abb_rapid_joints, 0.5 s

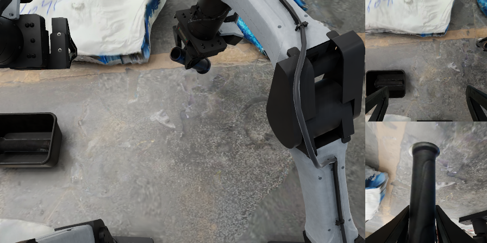R joints 26 131 126 -80 -23 86, 387 48 130, -10 39 -92, -86 -49 -12, 31. L joints 13 79 100 -84 6 10, 281 257 306, 47 0 -88, 1 -100 1, 98. Camera -1 -4 690, 39 9 -91, 4 -100 -8
T_ROB_R: MoveAbsJ [25.9,130.7,125.7,-80.0,-22.9,85.9], vmax, fine, tool0;
T_ROB_R: g_MoveTo 31.3;
T_ROB_L: MoveAbsJ [12.9,78.5,100.0,-84.3,6.2,10.4], vmax, fine, tool0;
T_ROB_L: g_MoveTo 98.2;

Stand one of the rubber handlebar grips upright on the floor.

T_ROB_R: MoveAbsJ [20.7,133.1,115.5,-65.8,-56.1,97.0], vmax, fine, tool0;
T_ROB_R: g_MoveTo 15.1;
